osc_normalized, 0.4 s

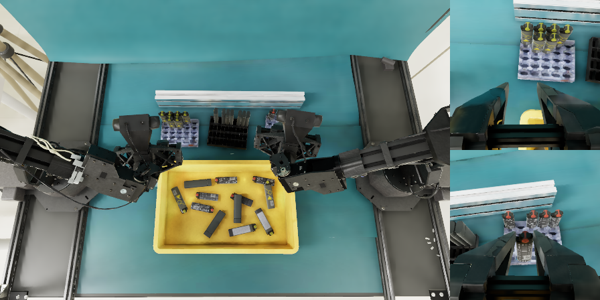R 112 -145 141, 82 -14 -56, -16 -99 1, 19. L 61 198 140, 67 5 -74, 7 -100 0, 31. Camera -158 24 806, 29 -1 -96, 0 -100 1

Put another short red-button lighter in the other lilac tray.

[0.155, -0.011, -0.044, -0.017, -0.159, 0.004, 0.84, 0.000, 0.000, 0.000, 0.000, 0.000, 0.000, 0.06]
